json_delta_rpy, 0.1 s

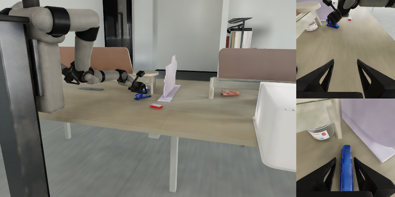R 626 -174 40, 77 -27 -58, -33 -94 0, 49. L 453 190 109, 9 -86 -51, -99 -10 -1, 65. Camera -676 -784 389, 88 39 -26, 40 -92 0

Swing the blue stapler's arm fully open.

{"right": {"position": {"x": -0.3, "y": 0.5, "z": 0.1}, "rotation": {"roll": 0.1, "pitch": 0.2, "yaw": -0.1}, "grip": 0.08}, "left": {"grip": 0.73}}
